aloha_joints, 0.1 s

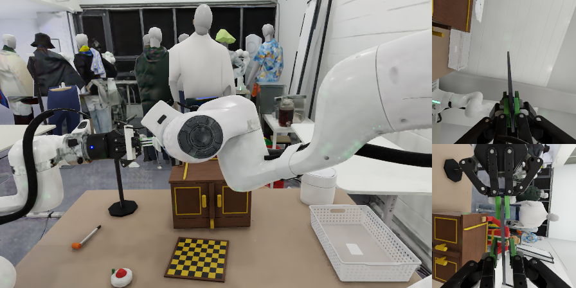R joints 9 -18 45 -123 -77 153 12, 405 108 390, 90 31 -30, 29 9 95, 22. L joints -86 -78 65 -150 -33 153 -11, 422 166 380, 8 -99 8, 28 9 95, 6. Camera -309 -22 623, 94 0 -33, 0 -100 -1
[-1.495, -1.362, 1.132, -2.614, -0.584, 2.673, -0.190, 0.07, 0.156, -0.312, 0.788, -2.146, -1.339, 2.662, 0.205, 0.26]

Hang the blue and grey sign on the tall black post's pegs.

[-1.495, -1.362, 1.132, -2.613, -0.584, 2.673, -0.190, 0.00, 0.207, -0.394, 0.753, -2.197, -1.248, 2.669, 0.153, 0.26]
